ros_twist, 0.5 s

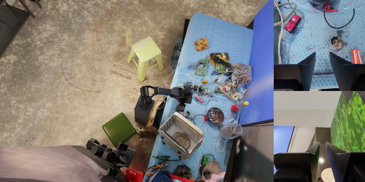R 46 -229 521, 69 0 73, 1 -100 -1, 15. L 311 343 70, 54 -3 -84, 6 -99 8, 30. Camera 72 -128 1578, -11 27 -96, 92 38 0

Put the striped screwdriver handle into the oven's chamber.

right_twist: {linear: {x: 0.000, y: 0.000, z: 0.000}, angular: {x: 0.00, y: 0.00, z: 0.00}}
right_gripper: {position: 0.015}
left_twist: {linear: {x: -0.158, y: -0.162, z: -0.017}, angular: {x: -0.12, y: -0.26, z: -0.14}}
left_gripper: {position: 0.039}
